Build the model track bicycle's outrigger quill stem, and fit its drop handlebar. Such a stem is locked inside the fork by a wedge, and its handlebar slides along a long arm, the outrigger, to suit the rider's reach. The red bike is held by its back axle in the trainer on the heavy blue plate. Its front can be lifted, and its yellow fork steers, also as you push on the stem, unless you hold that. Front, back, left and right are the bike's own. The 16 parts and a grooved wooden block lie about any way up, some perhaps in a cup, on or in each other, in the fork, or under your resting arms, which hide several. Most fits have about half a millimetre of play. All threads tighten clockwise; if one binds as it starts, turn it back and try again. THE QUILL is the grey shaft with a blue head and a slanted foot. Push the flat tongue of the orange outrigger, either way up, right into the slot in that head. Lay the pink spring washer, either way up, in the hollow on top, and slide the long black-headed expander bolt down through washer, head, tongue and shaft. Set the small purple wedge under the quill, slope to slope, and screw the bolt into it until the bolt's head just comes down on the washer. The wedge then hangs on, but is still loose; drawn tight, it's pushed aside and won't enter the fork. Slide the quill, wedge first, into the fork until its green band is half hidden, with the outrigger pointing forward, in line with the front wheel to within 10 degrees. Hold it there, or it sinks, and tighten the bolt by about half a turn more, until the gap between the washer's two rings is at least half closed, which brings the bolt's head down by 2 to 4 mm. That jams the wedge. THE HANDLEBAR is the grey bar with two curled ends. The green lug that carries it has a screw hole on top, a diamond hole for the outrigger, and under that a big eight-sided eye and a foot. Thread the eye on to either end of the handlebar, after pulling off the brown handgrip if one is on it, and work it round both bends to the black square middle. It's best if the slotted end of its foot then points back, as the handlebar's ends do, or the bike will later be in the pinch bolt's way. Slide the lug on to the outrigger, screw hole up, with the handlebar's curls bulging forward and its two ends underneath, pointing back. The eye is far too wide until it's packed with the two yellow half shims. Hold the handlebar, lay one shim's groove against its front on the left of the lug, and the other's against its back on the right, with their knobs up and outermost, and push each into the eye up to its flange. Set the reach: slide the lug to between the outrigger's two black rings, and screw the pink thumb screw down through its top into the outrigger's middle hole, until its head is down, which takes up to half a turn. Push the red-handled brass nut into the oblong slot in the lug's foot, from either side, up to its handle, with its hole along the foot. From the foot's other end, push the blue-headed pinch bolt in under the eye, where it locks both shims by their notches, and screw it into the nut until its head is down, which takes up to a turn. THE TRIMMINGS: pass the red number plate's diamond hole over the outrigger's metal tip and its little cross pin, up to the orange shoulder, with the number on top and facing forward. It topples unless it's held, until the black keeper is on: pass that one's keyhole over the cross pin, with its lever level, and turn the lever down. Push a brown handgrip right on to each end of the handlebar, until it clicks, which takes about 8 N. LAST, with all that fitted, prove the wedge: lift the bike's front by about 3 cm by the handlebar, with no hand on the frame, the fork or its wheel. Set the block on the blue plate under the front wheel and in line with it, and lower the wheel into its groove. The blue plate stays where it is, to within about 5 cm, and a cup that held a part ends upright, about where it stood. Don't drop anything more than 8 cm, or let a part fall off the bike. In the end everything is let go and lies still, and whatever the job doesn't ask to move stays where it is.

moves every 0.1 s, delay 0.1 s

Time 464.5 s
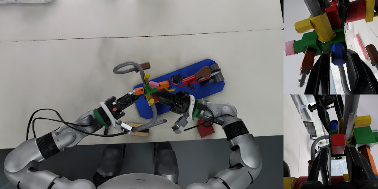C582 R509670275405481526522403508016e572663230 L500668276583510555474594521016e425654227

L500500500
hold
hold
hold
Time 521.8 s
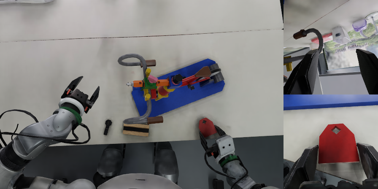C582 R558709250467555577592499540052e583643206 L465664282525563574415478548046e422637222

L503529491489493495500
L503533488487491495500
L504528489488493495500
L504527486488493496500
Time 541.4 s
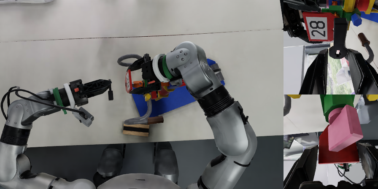C582 R493650280427567485514493401052e547617246 L481654279590525535477597488022e423645226

hold
R502501500
R503501500
R504501500
R505502500
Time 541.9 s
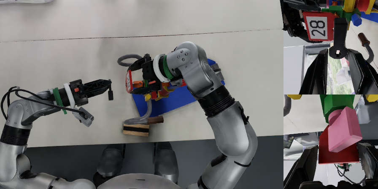C582 R493650280427567485514494401052e548617246 L481654279590525535477597488022e423645226

R505502500
R505502501
R505502501
R505502501
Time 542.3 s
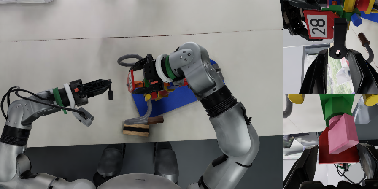C582 R494650280427567485514494401052e549618246 L481654279590525535477597488022e423645226

R504502501
R503501500
R502501500
hold
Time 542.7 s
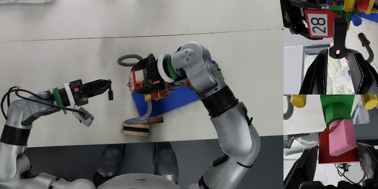C582 R495650280427567486514494401052e549618246 L481654279590525535477597488022e423645226

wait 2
R502501500
R502501500500500498490
R503501500
R503501500500500497490
R503501500
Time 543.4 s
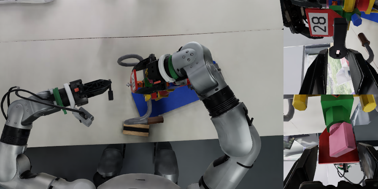C582 R496650280428568486514494401052e549618246 L481653279590525535477597488022e423645226

R503501500
R502501501
R500500500500500500490
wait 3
L507502499502499500490
R500500501498500500490 L513503498504499501490
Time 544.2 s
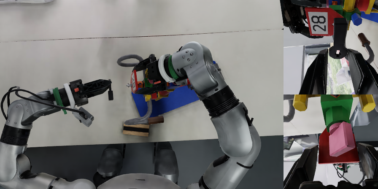C582 R496650280428568485514494401052e549618246 L481653279590525535478597489022e423645226

L511503498503499501490
L510501500504499501490
R500500501499500500490 L509502500503499501490
R500500501498500499490 L510503500504499501490
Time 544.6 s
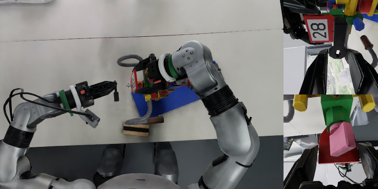C582 R496650280428568484515492401052e548618246 L485654279590524537477597493022e423646225

L508503499
L507502499
L507502500502499501490
R500500500499499500490 L508502500503499501490
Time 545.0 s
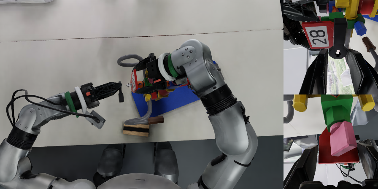C582 R496650280429568483515491402052e548618246 L488655278589524538477597495022e423646225

L508502500503500501490
L505502500
L502502500
hold
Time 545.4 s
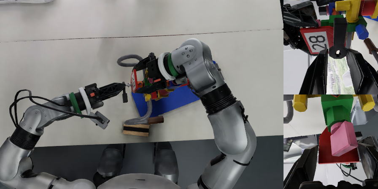C582 R496650280429568482515490402052e547618247 L490655278589523538476597497022e423647226

hold
hold
hold
L500501501
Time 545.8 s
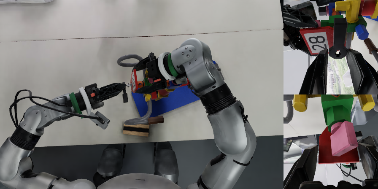C582 R496650280429568482515490402052e547618247 L490655278589523539476597497022e423647226

L501502502
L501502502
L501502502
L500501501
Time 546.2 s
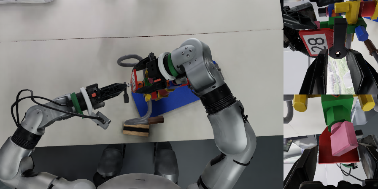C582 R496650280429568482515490402052e547618247 L491655278590523538476597498022e423647226

hold
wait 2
L500501502
L500501502
L501501502
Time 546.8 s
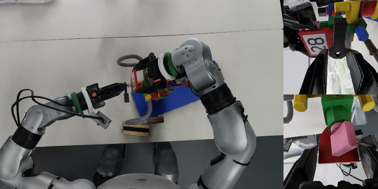C582 R496650280429568482515490402052e547618247 L491655278590523538476597498022e423648227

L503502501
L504502500
L504502501499499500490
L504501501
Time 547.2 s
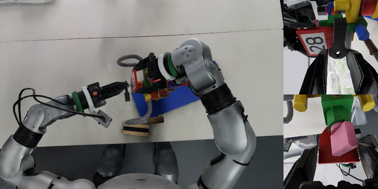C582 R496650280429568482515490402052e547618247 L491656279589523539476597498022e424648227

L505502501
L500500500
L500500500
hold
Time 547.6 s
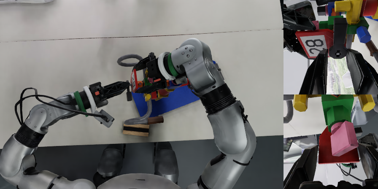C582 R496650280429568482515490402052e547618247 L492656279589523539476597497022e424649228

hold
hold
L500500500498500499490
L500500499496499499490
L500500499496499499490
